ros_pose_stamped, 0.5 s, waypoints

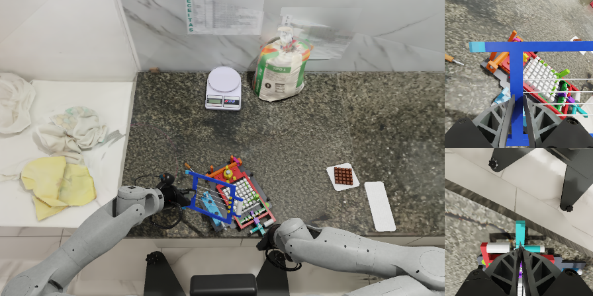R 286 -171 75, 29 15 -94, -49 87 -1, 2. L 421 89 145, 40 -62 -67, -46 -77 44, 14. Camera 8 12 1236, 47 -2 -88, -2 -100 2
right_pose: {position: {x: 0.2864, y: -0.1713, z: 0.0755}, orientation: {x: -0.248, y: 0.954, z: 0.037, w: 0.162}}
right_gripper: {position: 0.0018}
left_pose: {position: {x: 0.4205, y: 0.0887, z: 0.1454}, orientation: {x: 0.899, y: -0.164, z: 0.277, w: 0.296}}
left_gripper: {position: 0.0139}

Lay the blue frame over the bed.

right_pose: {position: {x: 0.2863, y: -0.1713, z: 0.0754}, orientation: {x: -0.248, y: 0.954, z: 0.037, w: 0.163}}
right_gripper: {position: 0.0010}
left_pose: {position: {x: 0.3892, y: 0.0278, z: 0.1377}, orientation: {x: 0.926, y: 0.047, z: 0.207, w: 0.313}}
left_gripper: {position: 0.0000}
